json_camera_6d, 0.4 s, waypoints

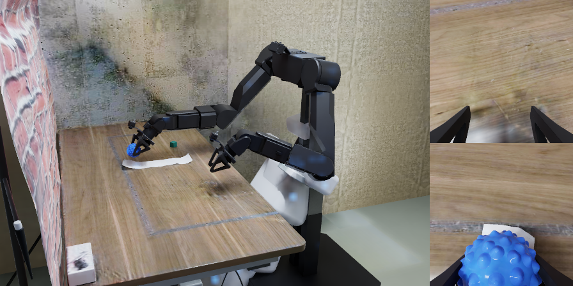R -363 37 1985, -65 76 -3, -42 -32 85, 55. L -11 93 1753, -74 66 15, -11 -34 93, 59. Camera 791, 0 -94 -34
{"right": {"position": [-0.363, 0.037, 1.985], "rotation": [-0.640, -0.564, -0.522, -0.416, -0.317, 0.852], "gripper": 0.055}, "left": {"position": [-0.011, 0.093, 1.753], "rotation": [-0.664, -0.672, -0.328, -0.115, -0.342, 0.933], "gripper": 0.059}}

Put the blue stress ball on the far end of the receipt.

{"right": {"position": [-0.368, 0.040, 1.983], "rotation": [-0.651, -0.564, -0.508, -0.401, -0.313, 0.861], "gripper": 0.050}, "left": {"position": [-0.011, 0.093, 1.753], "rotation": [-0.664, -0.672, -0.327, -0.115, -0.341, 0.933], "gripper": 0.061}}
